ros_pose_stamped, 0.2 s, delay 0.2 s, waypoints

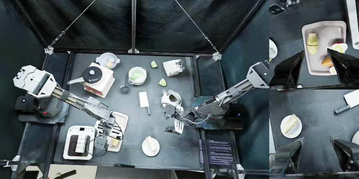R -93 -198 91, -7 56 -82, 96 -17 -20, 62. L -163 86 85, -23 -5 -97, 26 96 -11, 58. Camera -320 -19 1040, 41 0 -91, 3 -100 2
right_pose: {position: {x: -0.0933, y: -0.1975, z: 0.0910}, orientation: {x: -0.751, y: -0.590, z: -0.153, w: 0.254}}
right_gripper: {position: 0.0620}
left_pose: {position: {x: -0.1630, y: 0.0859, z: 0.0850}, orientation: {x: -0.136, y: -0.984, z: 0.041, w: 0.112}}
left_gripper: {position: 0.0580}

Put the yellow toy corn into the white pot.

right_pose: {position: {x: -0.0933, y: -0.1975, z: 0.0911}, orientation: {x: -0.751, y: -0.590, z: -0.153, w: 0.254}}
left_pose: {position: {x: -0.1676, y: 0.0752, z: 0.0561}, orientation: {x: -0.141, y: -0.982, z: 0.045, w: 0.114}}
left_gripper: {position: 0.0569}
